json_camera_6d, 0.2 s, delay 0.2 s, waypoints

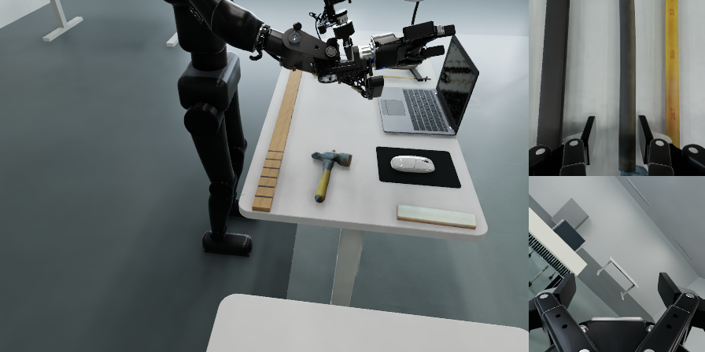R 399 -293 871, 98 -12 -17, -19 -14 -97, 88. L 352 -445 1601, 37 80 46, -17 55 -82, 42. Camera 703, -2 -78 -63
{"right": {"position": [0.399, -0.293, 0.871], "rotation": [-0.095, -0.982, 0.162, -0.189, -0.142, -0.972], "gripper": 0.088}, "left": {"position": [0.352, -0.445, 1.601], "rotation": [0.912, -0.226, -0.343, -0.170, 0.551, -0.817], "gripper": 0.042}}

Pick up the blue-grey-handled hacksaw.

{"right": {"position": [0.399, -0.293, 0.871], "rotation": [-0.095, -0.982, 0.162, -0.189, -0.142, -0.972], "gripper": 0.088}, "left": {"position": [0.351, -0.440, 1.596], "rotation": [0.912, -0.225, -0.343, -0.179, 0.535, -0.826], "gripper": 0.000}}
